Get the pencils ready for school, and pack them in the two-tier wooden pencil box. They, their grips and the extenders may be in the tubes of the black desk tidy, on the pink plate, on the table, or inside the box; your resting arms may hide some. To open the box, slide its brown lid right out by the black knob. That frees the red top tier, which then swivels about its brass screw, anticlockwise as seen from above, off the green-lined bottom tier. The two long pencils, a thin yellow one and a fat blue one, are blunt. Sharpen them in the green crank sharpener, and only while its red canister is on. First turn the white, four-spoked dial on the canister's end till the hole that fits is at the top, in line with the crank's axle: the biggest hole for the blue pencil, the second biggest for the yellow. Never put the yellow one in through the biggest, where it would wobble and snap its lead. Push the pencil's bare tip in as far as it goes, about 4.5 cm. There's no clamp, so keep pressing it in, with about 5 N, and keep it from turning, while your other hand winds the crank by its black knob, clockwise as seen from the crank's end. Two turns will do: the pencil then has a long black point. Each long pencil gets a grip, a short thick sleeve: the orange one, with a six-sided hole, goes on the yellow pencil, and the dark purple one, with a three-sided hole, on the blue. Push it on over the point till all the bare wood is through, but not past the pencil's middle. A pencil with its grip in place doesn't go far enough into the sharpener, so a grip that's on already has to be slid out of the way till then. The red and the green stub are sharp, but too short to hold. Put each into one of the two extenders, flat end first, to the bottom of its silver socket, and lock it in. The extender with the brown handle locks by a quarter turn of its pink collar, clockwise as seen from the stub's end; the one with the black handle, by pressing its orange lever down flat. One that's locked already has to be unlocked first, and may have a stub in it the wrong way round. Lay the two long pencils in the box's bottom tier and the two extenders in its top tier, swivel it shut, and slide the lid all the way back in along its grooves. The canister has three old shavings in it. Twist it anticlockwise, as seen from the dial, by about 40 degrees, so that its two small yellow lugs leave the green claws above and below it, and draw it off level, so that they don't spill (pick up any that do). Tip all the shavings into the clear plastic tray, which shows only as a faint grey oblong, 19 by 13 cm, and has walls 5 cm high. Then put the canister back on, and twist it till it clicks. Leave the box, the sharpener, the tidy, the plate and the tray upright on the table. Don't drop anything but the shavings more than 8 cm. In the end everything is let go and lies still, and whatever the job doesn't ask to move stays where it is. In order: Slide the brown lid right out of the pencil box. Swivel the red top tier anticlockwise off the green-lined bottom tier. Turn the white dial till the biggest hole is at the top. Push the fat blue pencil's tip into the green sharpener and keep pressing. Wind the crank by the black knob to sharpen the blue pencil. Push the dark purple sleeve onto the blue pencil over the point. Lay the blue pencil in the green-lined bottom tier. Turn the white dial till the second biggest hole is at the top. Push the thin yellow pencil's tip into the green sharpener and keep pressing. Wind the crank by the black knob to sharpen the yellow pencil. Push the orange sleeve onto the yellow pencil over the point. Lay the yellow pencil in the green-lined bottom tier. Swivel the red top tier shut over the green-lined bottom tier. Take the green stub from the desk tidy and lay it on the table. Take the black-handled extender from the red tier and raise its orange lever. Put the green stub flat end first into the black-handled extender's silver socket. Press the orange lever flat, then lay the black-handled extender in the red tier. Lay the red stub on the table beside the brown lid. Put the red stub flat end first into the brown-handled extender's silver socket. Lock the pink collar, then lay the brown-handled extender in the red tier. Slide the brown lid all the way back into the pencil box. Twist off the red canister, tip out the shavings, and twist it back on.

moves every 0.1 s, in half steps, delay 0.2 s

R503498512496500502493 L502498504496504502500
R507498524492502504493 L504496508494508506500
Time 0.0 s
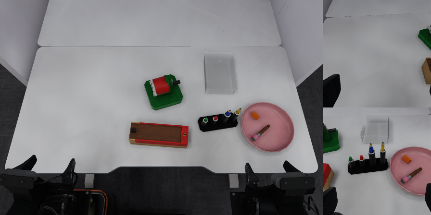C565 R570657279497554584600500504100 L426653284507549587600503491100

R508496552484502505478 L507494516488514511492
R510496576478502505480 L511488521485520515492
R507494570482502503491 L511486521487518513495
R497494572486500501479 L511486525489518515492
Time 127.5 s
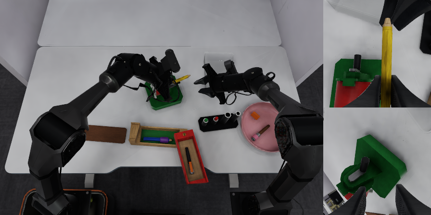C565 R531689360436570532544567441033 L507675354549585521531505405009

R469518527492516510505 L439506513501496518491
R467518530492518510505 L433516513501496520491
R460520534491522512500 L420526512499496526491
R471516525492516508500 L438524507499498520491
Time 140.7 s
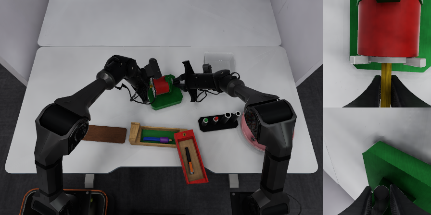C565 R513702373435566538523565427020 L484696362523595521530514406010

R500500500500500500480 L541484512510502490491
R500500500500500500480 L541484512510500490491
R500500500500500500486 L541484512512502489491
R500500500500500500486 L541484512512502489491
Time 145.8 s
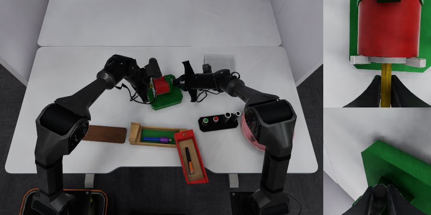C565 R514702370435566537524564427015 L484696362523595521531513406010

R513468469
R509460482
R508454490
R500452502
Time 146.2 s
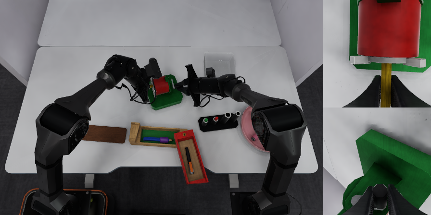C565 R515697365435566537524565427015 L484696362523595521531513406010

R497452512
R491458526
R488456537
R484460551
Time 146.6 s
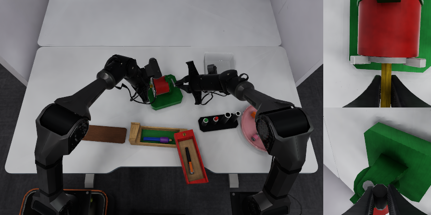C565 R515691365435567536524562426015 L484696362523595521531513406010

R481472561506502502490
R483496557
R483510553
R486524547
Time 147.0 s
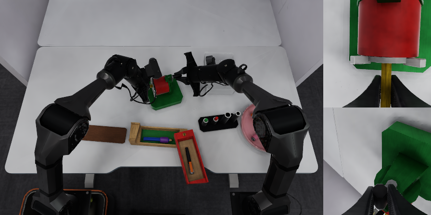C565 R513687373435566537524564427015 L484696362523595521531513406010

R488534541
R491542528
R495548518
R500550504
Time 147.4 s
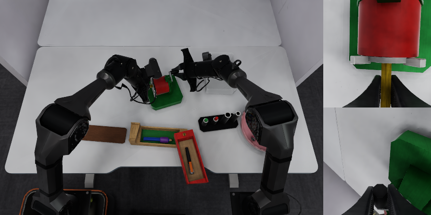C565 R511692378435566536524564427015 L484696362523595521531513406010

R504548496
R504536496
R506530490
R507526486
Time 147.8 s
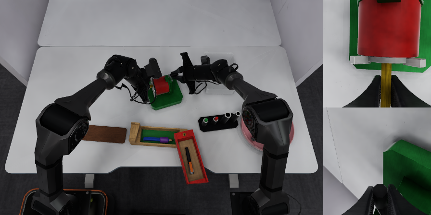C565 R511698378435566537523565427015 L484696362523595521531513406010

R509524484
R509518484
R507512488
R507508488
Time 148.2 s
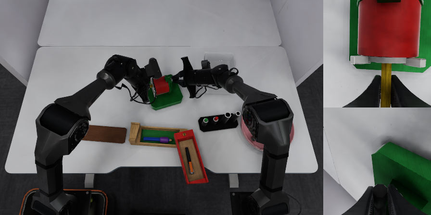C565 R512701375435566537524564427015 L484696362523595521531513406010

R507506488
R507504488
R504502492
R502502498
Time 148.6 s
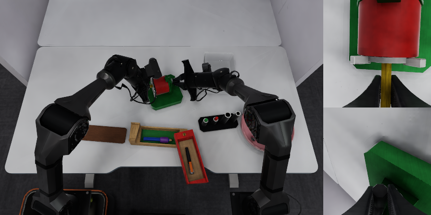C565 R513702373435566537524564427015 L484696362523595521531513406010

hold
R504502502
R504502502
hold
L496502500
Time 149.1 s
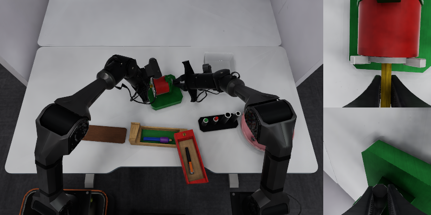C565 R513702372435566537524564427015 L484696362523595521531513406010

L492502500
R502500500500502500514 L478504497
R502500500500500500509 L462504494
R508494498500500500518 L445506487
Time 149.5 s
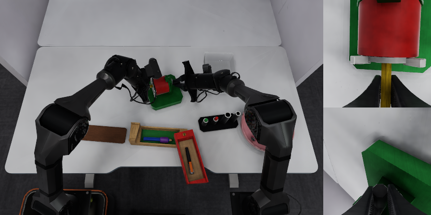C565 R513702372435566537523564427017 L484697362523595522531514406010

R510486498502500500511 L431506483
R510486496502500500506 L429504481494500506491
R516480495 L427504481492500508491
R518476493 L429504485492498508491
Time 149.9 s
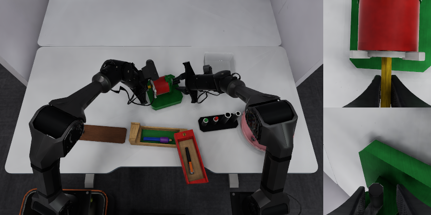C565 R514702371435566537523564426035 L482697361527593524531515406010

R520474493 L429504487492498510491
R516478491 L431504487492498510491
R514482489 L433504487492498508491
R510482490 L435504489492498508491
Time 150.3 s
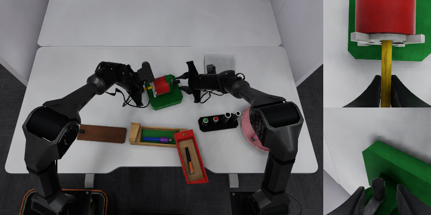C565 R517699370436566539522564427035 L479697359527593524531515406010

R510482490 L437504489492498508491
R510482490 L439506491492498508491
R508486492 L443506491492498508491
R504490496 L448506492490498508491
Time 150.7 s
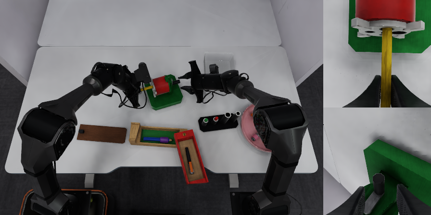C565 R519697369436566539522564427035 L476696358527593524530516406010

R500494496 L452508492490498508491
R500494496 L452510492490496506491
R500494496 L454510492490496506491
R500494498 L454510492490496508491
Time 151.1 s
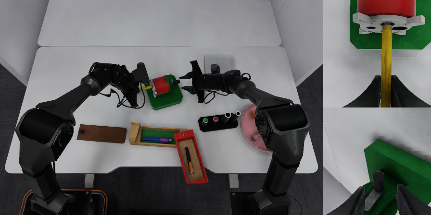C565 R520696369436566538522564427035 L475696358527593524530516406010

R500494498 L462510494492496506491
R500496500 L472512495494498506491
L482512495496500504491
L490514492496500504491
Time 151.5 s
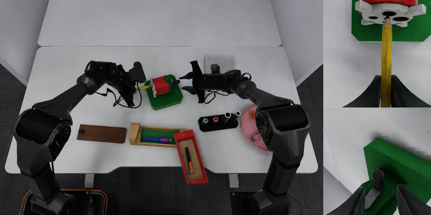C565 R519696368435566538523564427035 L471695358525594523531515406010

L496516490494502504491
L498512492
L500510494
L502508498
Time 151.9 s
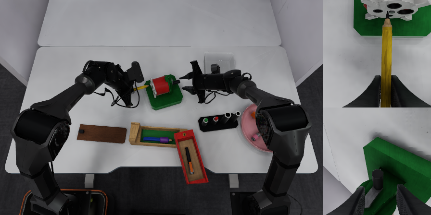C565 R520696368435566537523564427035 L470695358524595522530515406010

L502506500
L500506500
hold
hold
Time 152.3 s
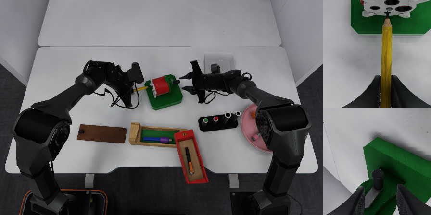C565 R520696368435566537523564427035 L469696357523595521530513406010

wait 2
R508490496496504500500
R520482491494508500500
R543468482488518503500
R561462473482526505500
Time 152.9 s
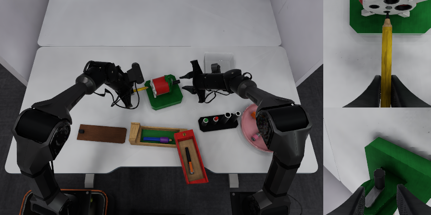C565 R521694368435566538522564426035 L469696357523595521530513406010

R572466466476530505500
R576472462474532505500
R557486467480524505500
R558494467480524505500
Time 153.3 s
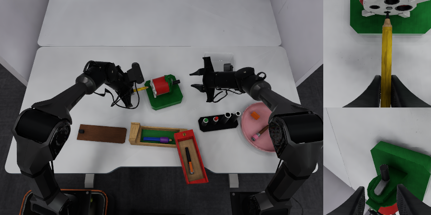C565 R532685365440568542508557418035 L469696357523595521530513406010

R564496465478528505500
R553500469480522505500
R557502469480526505500
R564506465478528505500
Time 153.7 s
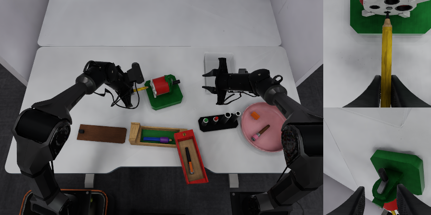C565 R542682361444570544493549413035 L469696357523595521530513406010

R551508472482522505500
R557512469480524505505
R562514465478526505505
R549514470482522505500
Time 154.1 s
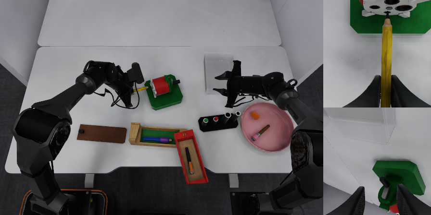C565 R552682358449573545480542411038 L469696357523595521530513406010

R553520469480524505500
R560524467478526505500
R551522472482522505500
R555528469480524505500
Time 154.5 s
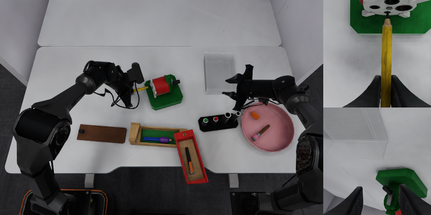C565 R562683354453576545467532411040 L469696357523595521530513406010

R558534465480526507500
R549530470482522505500
R551534470480524505500
R557540467478526507500
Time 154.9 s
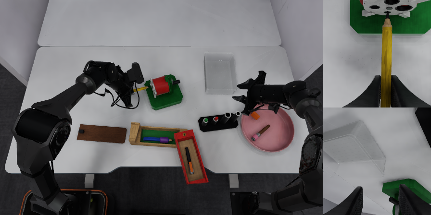C565 R572686350458579545453524415040 L469696357523595521530513406010

R549540470480524507500
R551550468480524507500
R552560465478526507500
R549558468480524507500
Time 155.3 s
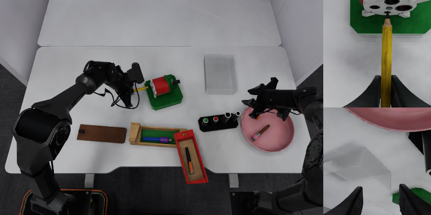C565 R581690347462581544442516420040 L469696357523595521530513406010

R543558472482522505500
R537554476484518505500
R531550478486516505500
R525544481486514503500
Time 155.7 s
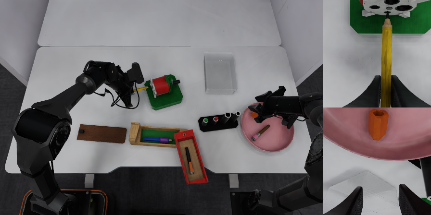C565 R589697343465584542432508427040 L469696357523595521530513406010

R519540483488512503500
R513534485490508502500
R511532485492506502500
R509530488492506502500
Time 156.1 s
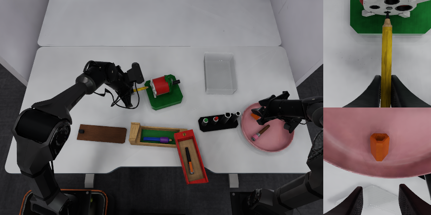C565 R593701342466585540428504431040 L469696357523595521530513406010

R509530488494506500500
R509530488494508500500
R509530488494506502500
R504526490494504502500
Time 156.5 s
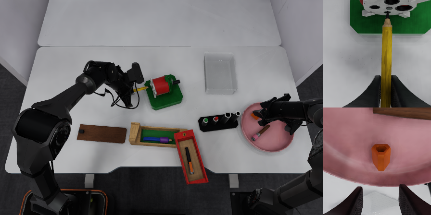C565 R595703341467586540426503433040 L469696357523595521530513406010

R500520492494504502500
R496516494
R496514494
R496514494
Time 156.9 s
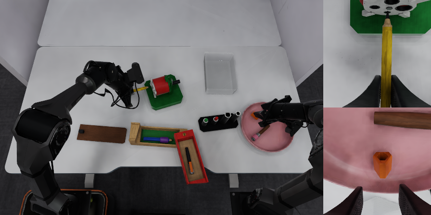C565 R596704341467586539425502434040 L469696357523595521530513406010

R496514494
R496514494
R496510494
R498506496
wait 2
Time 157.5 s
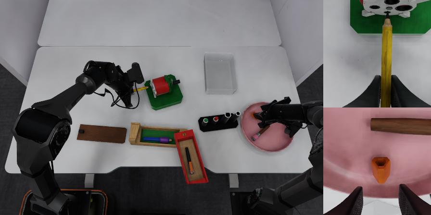C565 R596706340467587538425500434040 L469696357523595521530513406010

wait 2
R500506500502498502500
R498512500
R498522500502496502500
R502526500504496502500
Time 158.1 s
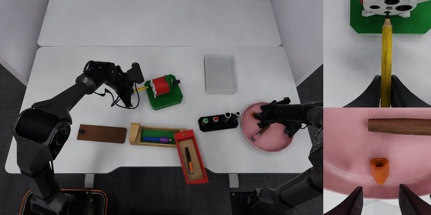C565 R595707340466586538425499434040 L469696357523595521530513406010

R504524500
R504520500
R504518500
R504518500
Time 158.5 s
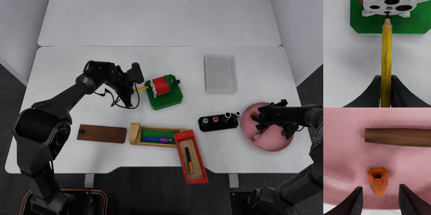C565 R595711340465585539426499433040 L469696357523595521530513406010

R504514500
R504512500
R502512500
R502508500
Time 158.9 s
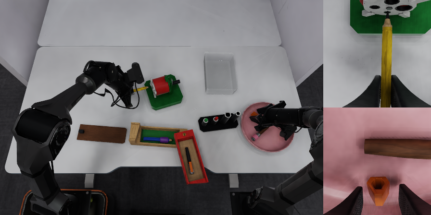C565 R595714340465585539426499433040 L469696357523595521530513406010

R504504500
R502502500500498500494
R502502498500498500494
R502502498500498500488
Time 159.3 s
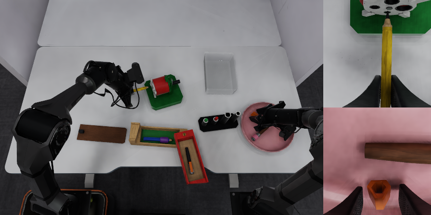C565 R595715340465585539425500433037 L469696357523595521530513406010

R502502498500498500488
R502502498500498500488
R500502498500498500488
R500502498500498500488
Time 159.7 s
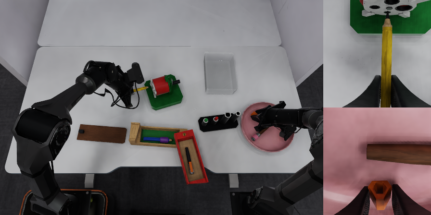C565 R595715340465585539425500433024 L469696357523595521530513406010

R500502498500498500488
R500500500500498500494
R500500500500500500494
R500500500500500500494
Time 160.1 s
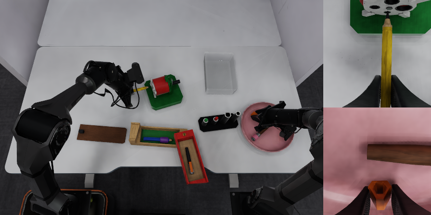C565 R595715340465585539426500433023 L469696357523595521530513406010

R500500500500500500504
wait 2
L506486498502500500491
L514474493504502500491
R500496500 L525450485508506500491
R500490500 L537426478512510499491
R500488500 L535428480510510500491
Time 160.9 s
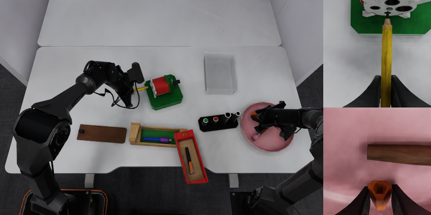C565 R595715340465585539426500433023 L470694357523595522530515406010

R498466500 L549422474514514499491
R498444500 L560414465518516499491
R488426501502494498500 L570420459522520501491
R478416501504490498500 L574432458524520501491
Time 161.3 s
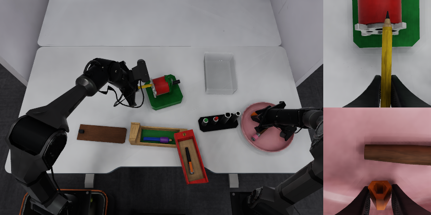C565 R595713339464585538426499433023 L478683354525593527523522405010

R474420503504490498500 L564448463522518499491
R458422500504484496500 L564468467522518499491
R446424497506480496500 L568482465522518499491
R444426493506478496500 L568492465522518499491
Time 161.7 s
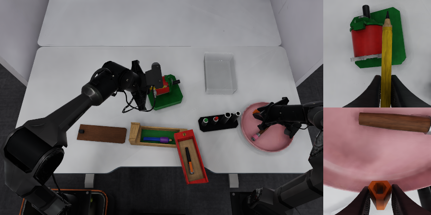C565 R592702338463586536430499429023 L489674348529589535512533406010

R435432491506474496500 L568508465524518499491
R427438487506472494500 L568520467524518497491
R429444487506472494500 L563526469522516497491
R429454485506472496500 L561538471520514497491
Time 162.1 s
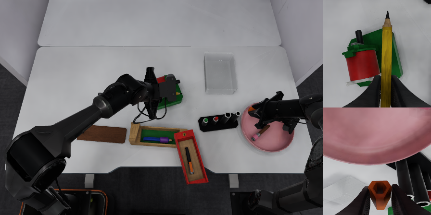C565 R582693336460586532441502419023 L501675342532585542502544410010

R427464483506472496500 L557552473518514499491
R427470483506472496500 L553560473516514499491
R421482482504470494500 L551566476514512499491
R417494478504468494500 L551566476512512497491
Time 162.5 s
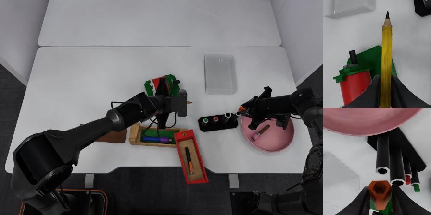C565 R570688334457586527456506411023 L510683338536580548495553415010

R427498479504472496500 L545556478510510498491
R439504485506476496500 L541540482506508498491
R452506492508482496500 L537524484504506498491
R458508496508484496500 L533514486
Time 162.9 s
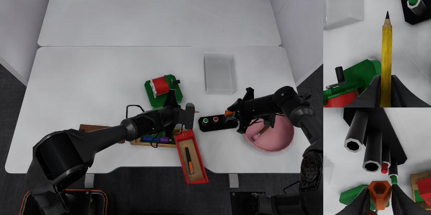C565 R558689330455587518471505404023 L516693335538577551491558419010

R464506496506486498500 L533506488
R470506497506488498500 L530502493
R478504499504492500500 L522500493
R480504499504494500500 L518500493
